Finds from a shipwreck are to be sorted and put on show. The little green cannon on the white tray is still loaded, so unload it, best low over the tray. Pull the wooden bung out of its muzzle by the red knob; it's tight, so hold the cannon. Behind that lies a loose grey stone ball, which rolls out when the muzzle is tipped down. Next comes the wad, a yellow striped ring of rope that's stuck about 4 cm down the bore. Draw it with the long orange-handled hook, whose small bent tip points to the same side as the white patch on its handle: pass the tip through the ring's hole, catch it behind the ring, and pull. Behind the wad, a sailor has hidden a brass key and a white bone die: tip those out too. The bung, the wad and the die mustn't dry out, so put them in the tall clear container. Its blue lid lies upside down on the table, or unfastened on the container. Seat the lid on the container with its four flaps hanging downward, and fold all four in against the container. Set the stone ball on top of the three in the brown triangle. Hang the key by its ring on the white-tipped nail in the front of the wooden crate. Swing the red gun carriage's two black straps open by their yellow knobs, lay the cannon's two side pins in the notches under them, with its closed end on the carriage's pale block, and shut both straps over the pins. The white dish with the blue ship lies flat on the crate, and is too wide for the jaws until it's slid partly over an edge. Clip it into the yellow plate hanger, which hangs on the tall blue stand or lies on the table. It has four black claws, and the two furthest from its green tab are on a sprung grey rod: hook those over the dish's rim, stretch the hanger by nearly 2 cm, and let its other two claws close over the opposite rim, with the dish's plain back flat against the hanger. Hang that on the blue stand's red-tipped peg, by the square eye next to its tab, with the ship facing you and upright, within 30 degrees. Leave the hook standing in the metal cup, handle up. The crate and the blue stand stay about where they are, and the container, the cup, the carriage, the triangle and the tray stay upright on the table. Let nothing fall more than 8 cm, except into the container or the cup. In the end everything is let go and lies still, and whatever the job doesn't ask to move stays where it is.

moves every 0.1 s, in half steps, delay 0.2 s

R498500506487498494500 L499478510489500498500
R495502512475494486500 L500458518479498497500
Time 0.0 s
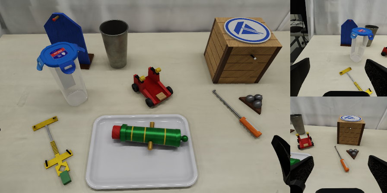C551 R575580291487530595599498514099 L423573294492523597600506506100

R489506531450488475500 L501424554459498496500
R485508545432482465500 L502404584446498495500
R492530567421478460500 L523420615440504493500
R500552579416478462500 L544446630439512495500
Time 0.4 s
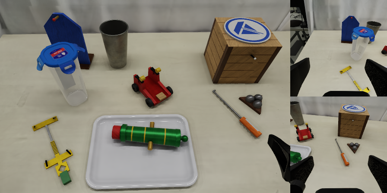C551 R574581293487549586598494517099 L423565299491539592600506507100

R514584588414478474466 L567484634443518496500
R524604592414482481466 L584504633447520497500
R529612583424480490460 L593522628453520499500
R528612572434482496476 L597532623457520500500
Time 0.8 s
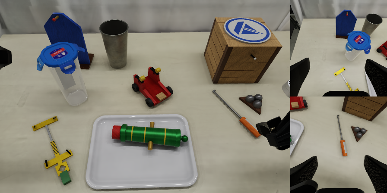C551 R576591307493589545593490536068 L432555324499571571600505497100

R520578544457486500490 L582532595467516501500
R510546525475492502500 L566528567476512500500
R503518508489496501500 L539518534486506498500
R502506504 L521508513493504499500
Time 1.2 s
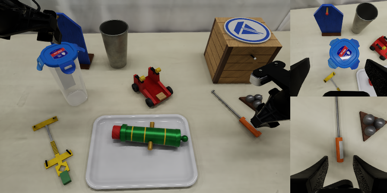C551 R580605316492598517590500544044 L444560341504583555599504487100

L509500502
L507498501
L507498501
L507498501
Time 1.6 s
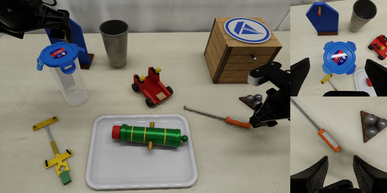C551 R580606317492599515590501544044 L447562344504586551599504486100

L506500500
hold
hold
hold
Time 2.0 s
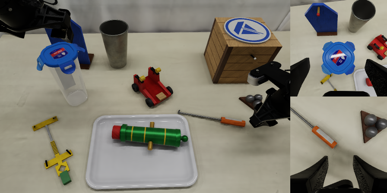C551 R580606317492599514589501545044 L447562344505586551599503485100

hold
R493500502502488501500 L500510503
R486502504500476500500 L500522506
R474506509500450500500 L504544511
R463510513500432500500 L504564517
R454512513500418500493 L503568518501498498500
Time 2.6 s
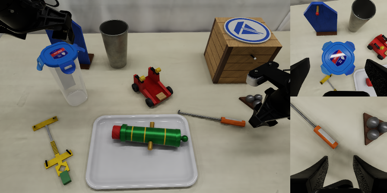C551 R580606318490599513585501552044 L448564344505586550599503485100

R450512512500412500493 L501562520
R453510512500416500495 L501544517
R455510509500420500500 L501532514
R466516505500444500500 L498520509
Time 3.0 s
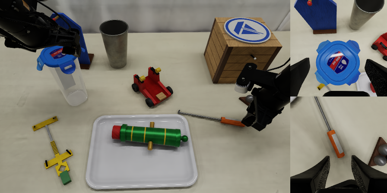C551 R574608323485599508555502584038 L448574347505587550599503484100

R475524502500466500500 L498512506
R482538500500484500500 L497506503
R483548504500494500500 L496504502
R488544505 L497504500
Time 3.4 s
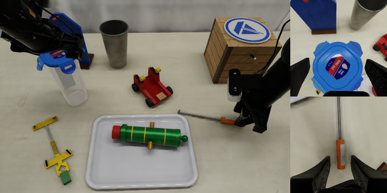C551 R569611325484599502527503596036 L449577348505586550599503484100

R490536502 L497504500
R493522499 L497502500503498500481
R496512499 L497500500502498501481
R497506497 L499498502502500501491
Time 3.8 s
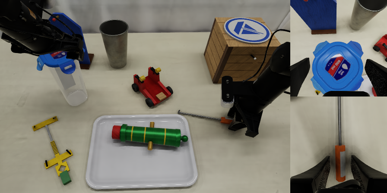C551 R568618326483599501526504597036 L449578348505586550599503485095

R495504496 L499498502502500501493
R495504496 L500498500500502500493
R497504497 L500498500500502500493
R497504497501500498471
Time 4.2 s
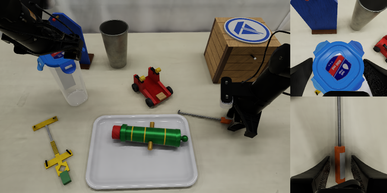C551 R567618326483599501526503597036 L449578348505586551599502486088

R498502499501500498471
R500502500501500498485
R503502500500500500491
R501502498500500500491
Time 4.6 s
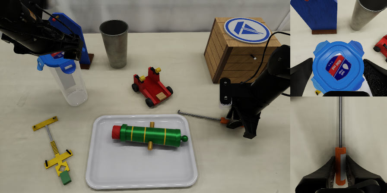C551 R567618326483599501525503597016 L449578348505586551599503485088

R501502498501500498491
hold
hold
hold
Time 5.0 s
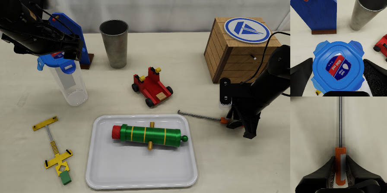C551 R567618326483599502525503597016 L449578348505586551599503485088

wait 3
R503490500 L500492500
R503478500 L500484500
R501464498 L500468500
R502448501 L500454500
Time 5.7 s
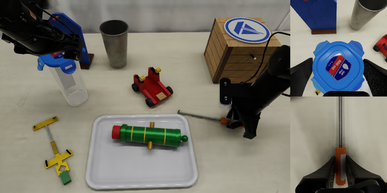C551 R567618326484599502525502597016 L449578348506586551599503485088

R493446496503498500490 L500454500
R482450493504496501490 L498460499
R453442478511492502490 L490460499507496501490
R429430463514490502490 L480454501514494499490
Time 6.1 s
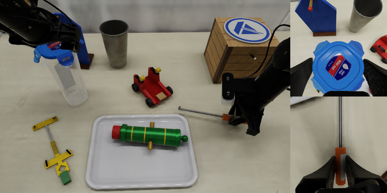C551 R566613326483599503525501597016 L449571348506586551599502485088

R407426449515486505490 L455420506530488496490
R400426445516486506490 L433392511541482496490
R395444435510484506490 L407396513545474497490
R392460433506482505490 L390414511545468497504
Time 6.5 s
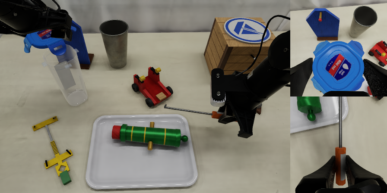C551 R551601320480597511517493598016 L444559348505579561599501490087

R393488429499482502490 L386486510527468499500
R392510426493482499490 L388546507510470504490
R398532428488484495490 L407602504492474503490
R400550432487486491490 L422632501480478501490
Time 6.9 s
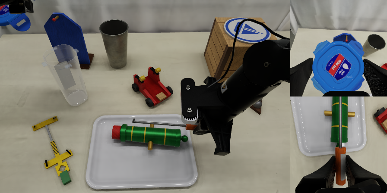C551 R532598307477597508505493600016 L426552349494567574600500508087

R415558448488488490490 L436650503473482501490
R428560461492492491490 L443656501469486499490
R455556482497496495490 L449656501470488498504
R473550498 L452656498469488497490
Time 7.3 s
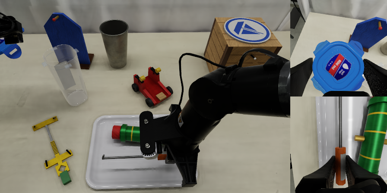C551 R518608297483598498497502600016 L415572349486575564598502519087

R486534507 L460644497473490498493
R492524509 L469634497479492497494
R496514505 L480606499489498501493
R497506503 L489586501
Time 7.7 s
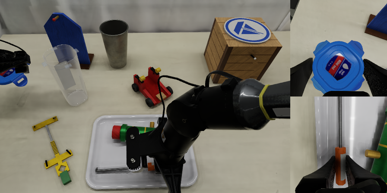C551 R514617296485599497496502600016 L407599348484587547597504526087

L494560500
L497544500
L500528500
L500518497498500499490
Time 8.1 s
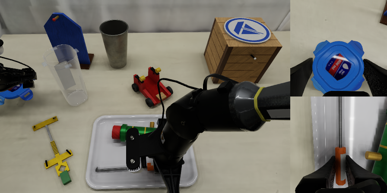C551 R514617296485599497496502600016 L406610348483587545597505526087

L500512497
L500510497
L500510497
L500510497
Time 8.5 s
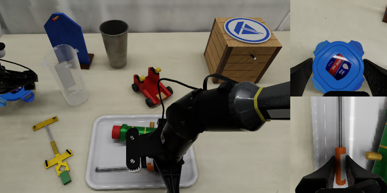C551 R514617296485599497497502600016 L406612348483587546596505526087

L500506497
L501504498500500500504
L500502500500500500490
L501502498500500500493
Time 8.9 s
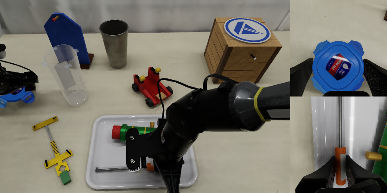C551 R514617296485599497496502600016 L406612348484588545596505526087

L501502498500500500493
L501502498500500500493
hold
hold
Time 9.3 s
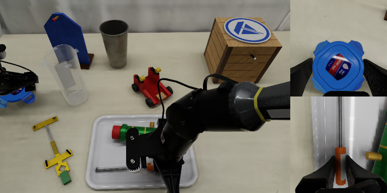C551 R514617296485599497496502600016 L406613348484588545596505526087

R500500500500500500518 L500500500500500500514
R500500500500500500518 L499498502500500500513
R500500500500500500512 L500500500500500500508
hold
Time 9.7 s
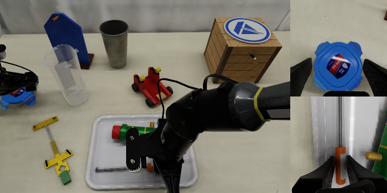C551 R514617296485599497496502600032 L406613348484588545596505526099

R500488500 L500488500
R500478500 L500476500
R500454500 L500454500
R500432500 L500432500
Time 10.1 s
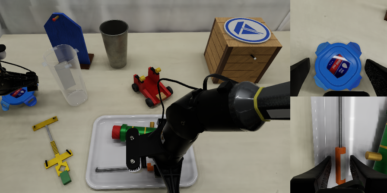C551 R514617296484599497496502600033 L406613348484588545596505526099

R501432498 L500430503
R504440498 L500438503
R506458518502510501516 L500460500
R503468537503520503516 L501478498
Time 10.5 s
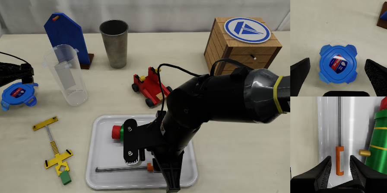C551 R513609296483599497496502600033 L406604348483588545596505526099

R500466579505542507524 L501488498
R501462615508560509518 L502488501
R505462639508572512525 L502488501
R508464644507576514518 L502488501
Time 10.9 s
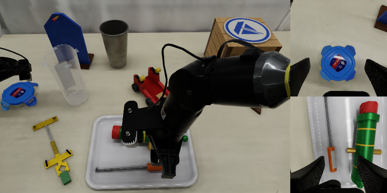C551 R512603303480598502510500600062 L406602348483588545597505526099

R512462645505576515514 L500490503
R514460646507574517507 L500494503
R516460643507570517500
R519462640508568518500
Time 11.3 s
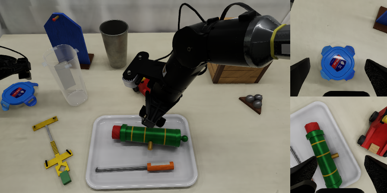C551 R513598325475596516550498587087 L406600348484588545596505526099

R521470610505554515500
R519476582505542512500
R513486546503524505500
R509492521502512501500
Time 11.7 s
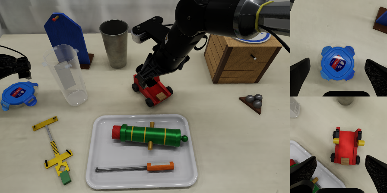C551 R514593345474592529577502564089 L406600348484588545596505526099

R506496508
R507496504
R507496504
R507496504
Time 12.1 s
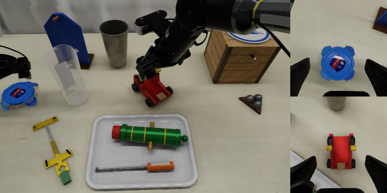C551 R514593348474591532581503559089 L406600348484588545596505526099

R507496504
R506496502
R504498501
R500498500
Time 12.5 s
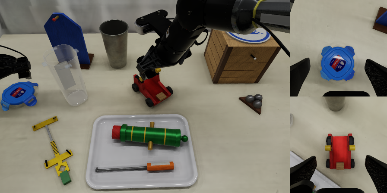C551 R515593349475591532581502559089 L406600348484588545596505526099

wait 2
R496506505
R493514508
R486534517
R478552523
R475556526
